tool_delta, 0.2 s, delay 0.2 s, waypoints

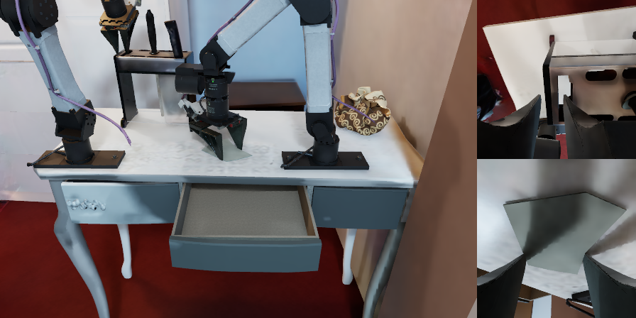R -26 476 852, 1 100 0, 67 0 74, 70. L -330 264 1066, 5 91 40, 99 2 -17, 27. Camera 489, 0 51 86, 100 0 0

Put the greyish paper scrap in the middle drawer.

R491497476499498500489 L516469464500502495502
